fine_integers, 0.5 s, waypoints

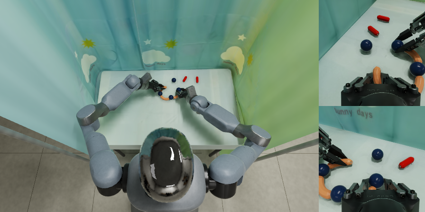R 618 -105 18, 67 33 -66, 43 -90 -1, 34. L 639 1 15, 27 -66 -70, -92 -38 0, 19. Camera -33 7 1215, 40 2 -92, 1 -100 -2
61839,-10520,1767,-26317,-5937,-11853,3379,63883,144,1474,21300,-14221,8853,1855

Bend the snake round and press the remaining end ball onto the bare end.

62865,-9709,1752,-25297,-7967,-11437,0,63960,148,1513,21305,-14218,8896,0
